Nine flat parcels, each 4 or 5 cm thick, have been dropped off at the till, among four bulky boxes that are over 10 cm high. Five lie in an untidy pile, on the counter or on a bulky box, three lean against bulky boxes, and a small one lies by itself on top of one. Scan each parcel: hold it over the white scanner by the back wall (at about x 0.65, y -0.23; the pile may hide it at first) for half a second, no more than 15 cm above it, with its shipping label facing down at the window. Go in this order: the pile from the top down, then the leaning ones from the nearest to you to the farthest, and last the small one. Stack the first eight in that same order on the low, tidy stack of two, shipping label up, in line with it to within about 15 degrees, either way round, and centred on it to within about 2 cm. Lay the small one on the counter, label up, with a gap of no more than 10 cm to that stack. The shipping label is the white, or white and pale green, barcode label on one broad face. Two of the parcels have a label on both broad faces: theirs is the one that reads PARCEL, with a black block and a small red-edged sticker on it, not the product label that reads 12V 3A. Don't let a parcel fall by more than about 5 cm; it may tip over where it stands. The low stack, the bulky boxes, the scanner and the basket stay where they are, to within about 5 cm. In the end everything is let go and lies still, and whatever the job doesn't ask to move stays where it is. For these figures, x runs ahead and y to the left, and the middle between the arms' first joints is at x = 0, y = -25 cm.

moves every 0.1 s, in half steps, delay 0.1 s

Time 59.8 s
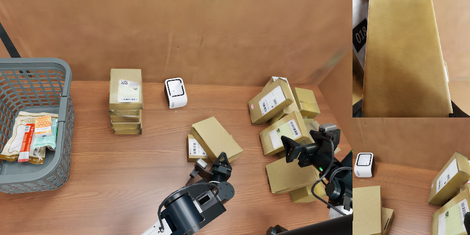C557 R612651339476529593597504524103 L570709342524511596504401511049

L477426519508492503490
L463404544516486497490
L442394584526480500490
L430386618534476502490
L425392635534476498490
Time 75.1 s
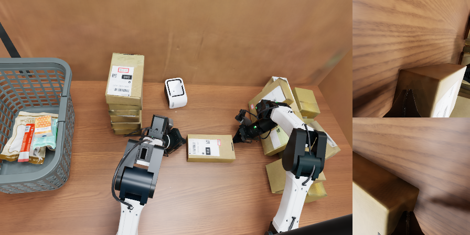C557 R589723366445583494581556517000 L535726365574556537552417521000

R433472480506488532500 L550466467515522483500
R429462483512484533500 L547464457515526483500
R416446493526474538500 L533452452525526482500
R406428500537466541500 L521436453539526481500
R393412505549456545500 L509418452549526481500
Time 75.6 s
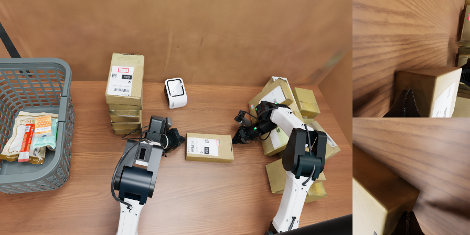C557 R588723366441580494577559524000 L534725366575550544551414511000

R387400509557452546500 L503406454557526484500
R389394509563450548500 L505402452561526488500
R393392507567448548500 L510408447561528494500
R402390496569450549500 L520418439562530500500
R411390486571450547500 L524422435564534504500
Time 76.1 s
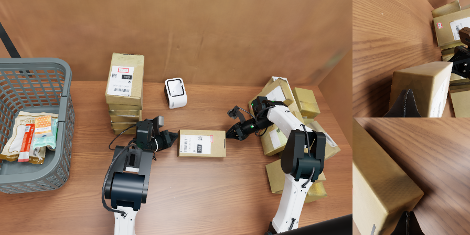C557 R579716369431573500558554561000 L525714366576530558549416478000

R426394465571454547500 L535430428566538508500
R437400452571456547500 L543436423567542512500
R448410436571458545500 L551444419571544517500
R456416433573460545500 L556452413573546521500
R459424427577462543500 L556460409575546525500
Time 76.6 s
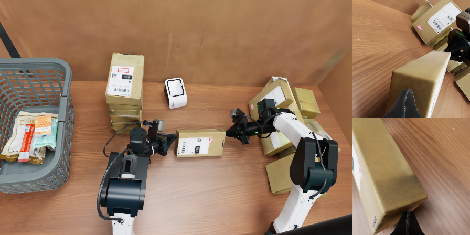C557 R577709366422562513535525590000 L523705361580514558553437443000

R461430425577462541500 L556466407576546527500
R467440422578462537500 L554472409580544529500
R473450422580464533500 L554478409582542531500
R472466430570468529500 L552490417572538529500
R474480436557472524500 L547500427563534524500
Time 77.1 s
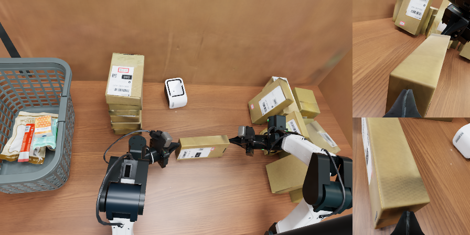C557 R579707358415545527519478596000 L525704352586510550551478416000

R474492442549474521500 L542512435555530522500
R476506442545476519500 L542528435547528521500
R477518448527482516500 L540542442529524516500
R477526456509486513500 L537550448513520509500
R480528465499490510500 L533542456504518504500
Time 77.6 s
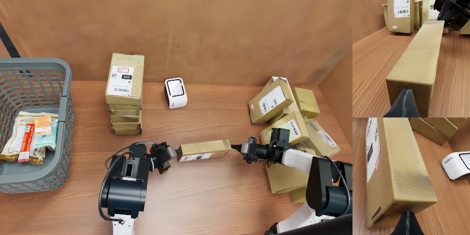C557 R580710355411532532512448584000 L526705348588507546545514412000

R482534467493494508500 L531544456494516502500
R486528469492496505500 L527534458492514501500
R488522471492498503500 L525524462492512501500
R496514476492498501500 L518514463492510501500
R503510480492500501500 L512510463490510499500
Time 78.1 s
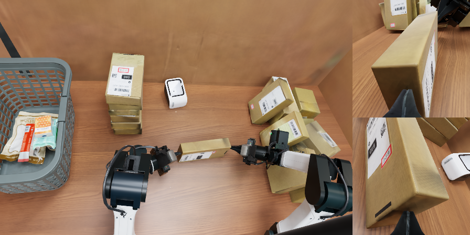C557 R580712356410530532511445583000 L527709347589508545544517412000

R509504485492500501500 L504502462492508499500
R517494491 L496492464494508500500
R522492499 L488488467498506500500
R526490506 L484480473504504498500
R535480510506502496514 L473474476504504500514
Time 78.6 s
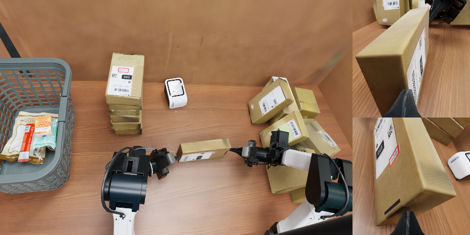C557 R582713353410532529510450586000 L526711343590510541540512409000

R543468511507504492506 L470468474502504500507
R564440498506520464510 L471464478506508500522
R583418481504536438506 L479472481508514501518
R605398461496552436520 L485482487504516500532
R622406444483566449515 L486476497508516499522
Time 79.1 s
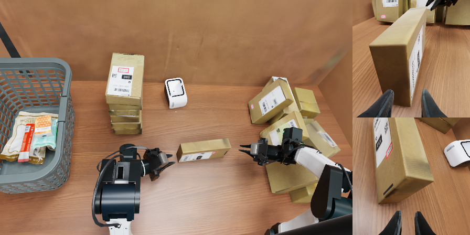C557 R591702350419546536510450586017 L520710341592513538538505408031

R633428432470578474520 L490472503510516499532
R631430428469582488514 L492476505508514499523
R627424424476582498520 L501478512506512502529
R621418422484580503514 L507480516504510504519
R618418417488580505521 L515484519503508510509
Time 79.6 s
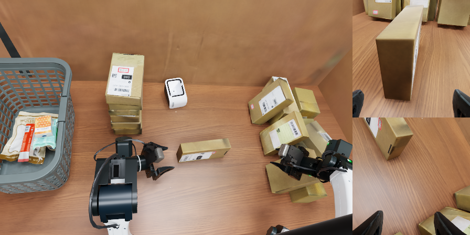C557 R614684334448563557546465581050 L518710343594515530531497405084

R614420413490580507515 L521488521503508514500
R608438415487586521520 L519492515507504512500
R602456416484590533514 L513492511511502511500
R591486430481590551512 L508496503508500507500
R584508441482588563506 L506494500506500504500
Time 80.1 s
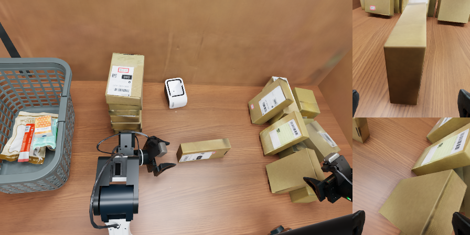C557 R636671315476566571589484544082 L520710346594519527528497404088

R566546466481572577500 L508494499506500504500
R553568485482560585500 L508494499
R523568512490538565500 L506492498
R498560528495524540500 L502492498
R485532521499516520500 L500494498
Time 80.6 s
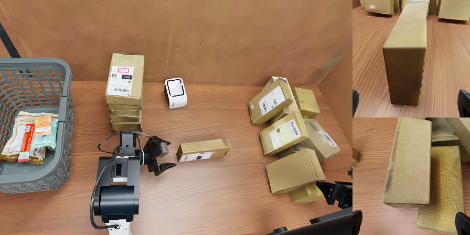C557 R648681311475565572595530507086 L520709346594521527528499404088

R481514511499512516500 L500498496
R488504501499510510500 L500502496
R490504499500506506500 L500502496
R490504499500504504500 L500502494
R490504499 L500502494
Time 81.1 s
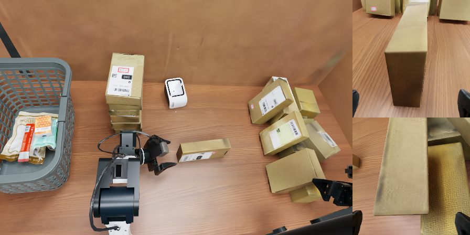C557 R647683313474564572593536502086 L520709346594521528528501404088

R492502499 L500502496
R496500500
hold
hold
hold
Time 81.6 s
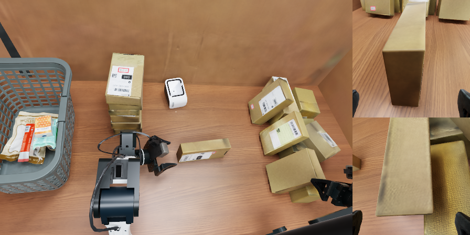C557 R646684313474563573593537501086 L520709346594521528528501404088

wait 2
L519504509502508500500
L537508518506514500500
L544510525506516500500
L540516527504512500500
L532516524502506500500
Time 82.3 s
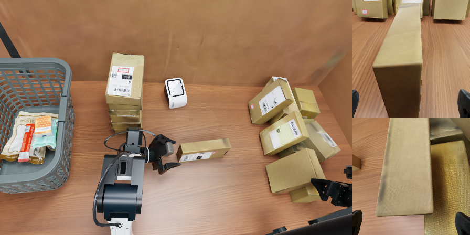C557 R646684313474563573593537501086 L526709347595520522521504402088

L531516522
L529518520
L527520520490496499500
L527524518488496501500
L525526518486496501500
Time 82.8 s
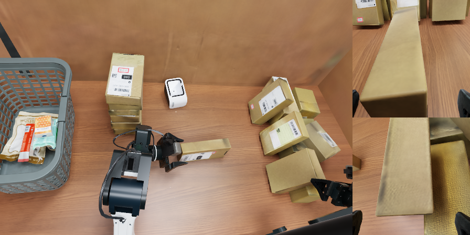C557 R646684313474563573593537501086 L533709349596519519518510402088

L517524515488496501500
L507520516490496501500
L501514516492496501500
L501514516494496500500
L501512516494496500500
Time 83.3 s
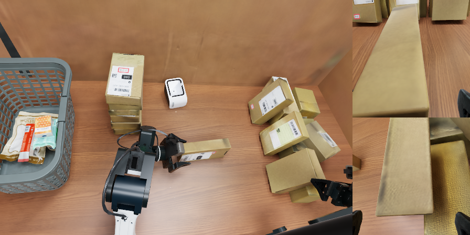C557 R646684313474563573593537501086 L536711349596519519518507402088

L501514514492496501500
L499512510494498502500
L499506508
L500502504
hold
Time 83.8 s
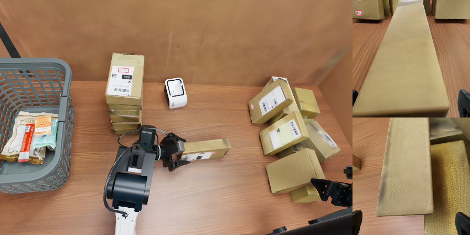C557 R646684313474563573593537501086 L536712351596520520519505402088

hold
hold
L502500500500500500477
L502500500500500500477
L504502500500500500468
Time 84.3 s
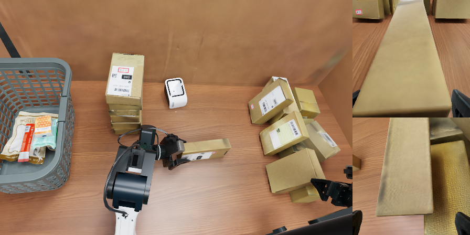C557 R646684313474563573593537501086 L536712351596520520520504402071

L504502500500500500478
L506502500500500500469
L504500502502500500478
L504498502502500500460
L504496502502500500460
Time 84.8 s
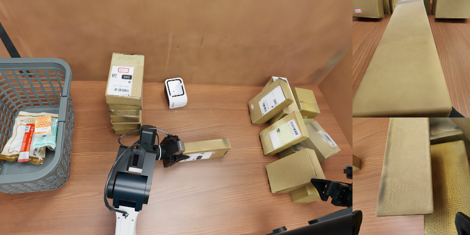C557 R646684313474563573593537501086 L536713351596521520520504402043

L504474502502500498460
L504452502
L501430512522498501490
L497410520544498505490
L491396544578496509490
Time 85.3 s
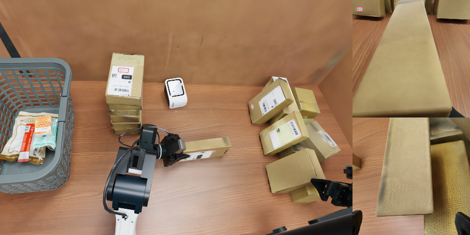C557 R646684313474563573593537501086 L536711352595523522521504402043

L486388559603494515490
L481398575617488520490
L477406579621484526490
L475420583618478532490
L470432584614472535490
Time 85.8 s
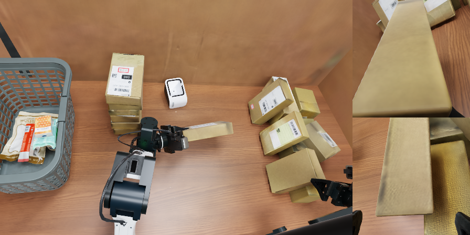C557 R646684313474563573593537501086 L534695363591513539523562425043

L468446590610462541490
L466462592603454545490
L459468600597442548490
L457466605593434548490
L444478619571420541490
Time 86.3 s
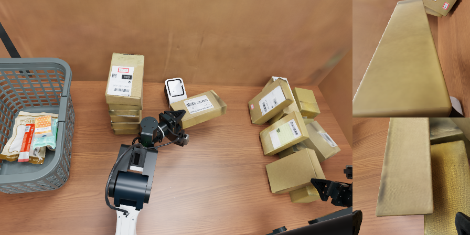C557 R646684313474563573593537501086 L530687379577499564512598487043

L429490630552410529490
L425498611531422514490
L424496585520438503490
L443480550514460499490
L464466526514476499490
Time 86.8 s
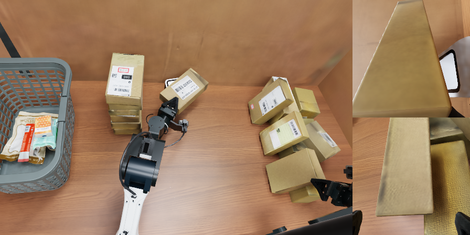C557 R646684313474563573593537501086 L522694397546493588495599510043

L479458513514486499490
L485458509514490499490
L488458507514492499490
L490458507514494499490
L492466505510496499490
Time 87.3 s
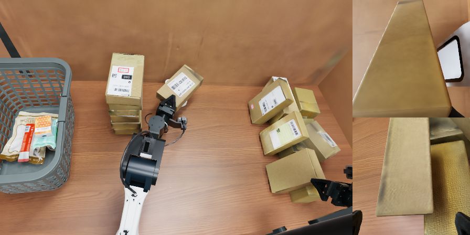C557 R646684313474563573593537501086 L519692399541491591494599513043

L496478502506498498490
L498484500
L500486500
L500488500
L500488500
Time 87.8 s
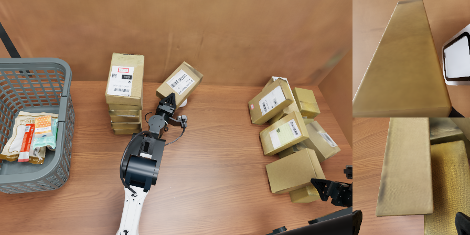C557 R646684313474563573593537501086 L519691400539488591494599515043

L500488498
L500490498
L500490498
L500490498
L500490498
L500490498
L500492498
L500492498
L500494500
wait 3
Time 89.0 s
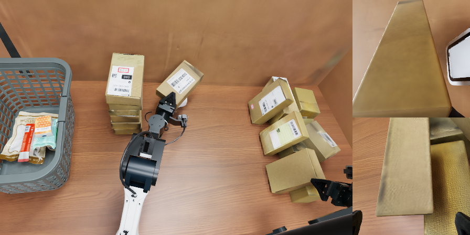C557 R646684313474563573593537501086 L519689400539487591494599516043

hold
L509480489491504485490
L518456475482506471490
L521428459468508444490
L525414448457510421490
L517424449450506403490
L505442456445500394490
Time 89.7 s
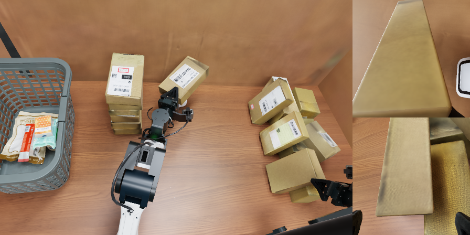C557 R646684313474563573593537501086 L521674395540491591521598501043

L492462465443494388490
L486474471441490386490
L480476475445488384490
L477472478448486382490
L471464482454484381490
